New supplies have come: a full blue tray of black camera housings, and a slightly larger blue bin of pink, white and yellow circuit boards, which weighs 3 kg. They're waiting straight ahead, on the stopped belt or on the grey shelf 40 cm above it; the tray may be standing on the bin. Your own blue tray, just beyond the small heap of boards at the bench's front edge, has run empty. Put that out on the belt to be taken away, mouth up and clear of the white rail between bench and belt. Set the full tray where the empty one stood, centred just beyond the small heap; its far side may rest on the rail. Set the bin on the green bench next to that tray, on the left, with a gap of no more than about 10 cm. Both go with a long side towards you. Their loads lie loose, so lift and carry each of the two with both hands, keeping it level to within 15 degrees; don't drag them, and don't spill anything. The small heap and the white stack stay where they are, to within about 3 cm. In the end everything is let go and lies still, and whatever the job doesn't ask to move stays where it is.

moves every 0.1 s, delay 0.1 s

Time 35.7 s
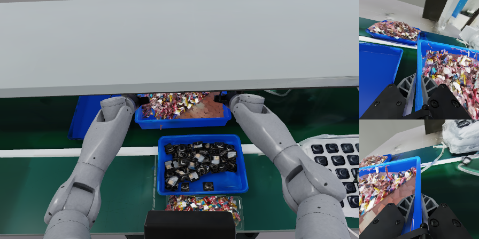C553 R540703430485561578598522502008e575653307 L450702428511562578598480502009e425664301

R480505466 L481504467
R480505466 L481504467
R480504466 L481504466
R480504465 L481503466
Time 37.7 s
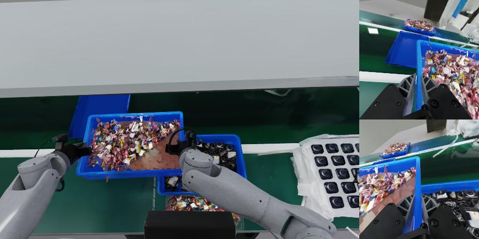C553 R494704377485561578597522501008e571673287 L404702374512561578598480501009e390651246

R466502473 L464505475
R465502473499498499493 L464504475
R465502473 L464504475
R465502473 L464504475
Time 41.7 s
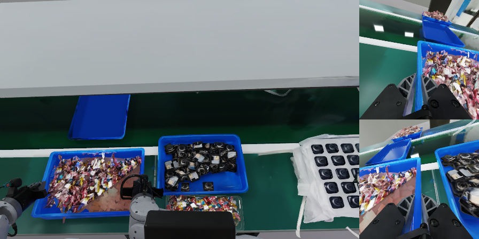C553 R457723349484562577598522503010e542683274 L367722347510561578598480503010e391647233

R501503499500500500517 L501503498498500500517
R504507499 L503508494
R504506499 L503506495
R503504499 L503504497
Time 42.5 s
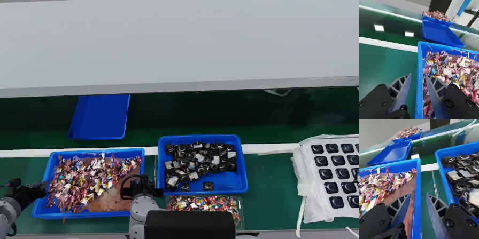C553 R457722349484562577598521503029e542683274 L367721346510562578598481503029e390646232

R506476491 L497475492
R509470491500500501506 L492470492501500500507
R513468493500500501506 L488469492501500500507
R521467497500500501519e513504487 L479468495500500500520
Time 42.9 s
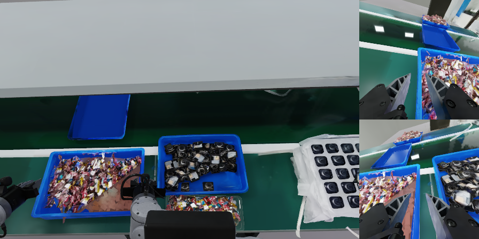C553 R460713346484562577598521503033e545683272 L365711343510562578598480503033e390642229

R526467499500500501516e517503487 L474467497500500500517
R523477499500501501516 L475474500500499501517
R516483500500500501509 L482483500500499501508
R509492500500500500505 L491492500
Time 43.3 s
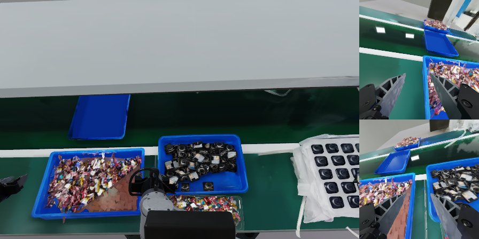C553 R469702345484562577598521504055e550684269 L357701342510562578598480503055e389638228

R504496501 L496497500
L499499500
hold
hold
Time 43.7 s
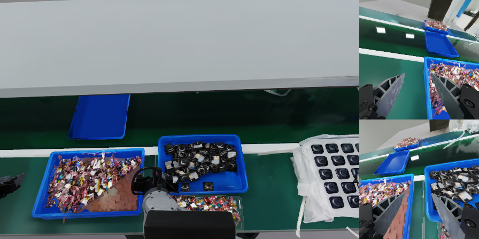C553 R470701345484562577598521503058e552684269 L355699342510562578598480503057e388638229

hold
hold
hold
hold
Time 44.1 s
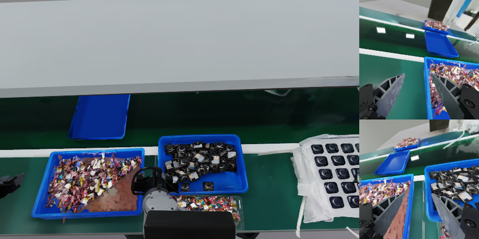C553 R470701345484562577598521503058e552684269 L355699342510562578598480503057e388638229

hold
hold
hold
hold
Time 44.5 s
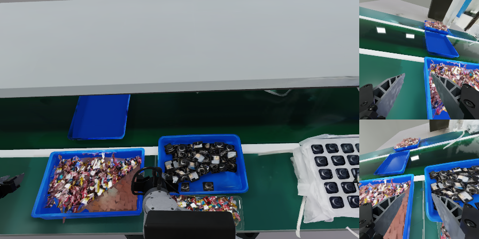C553 R470701345484562577598521503058e552684269 L355699342510562578598480503057e388638229

hold
hold
hold
hold
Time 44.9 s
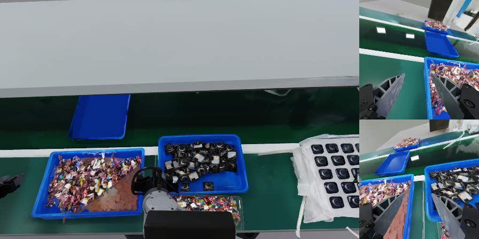C553 R470701345484562577598521503058e552684269 L355699342510562578598480503057e388638229

done
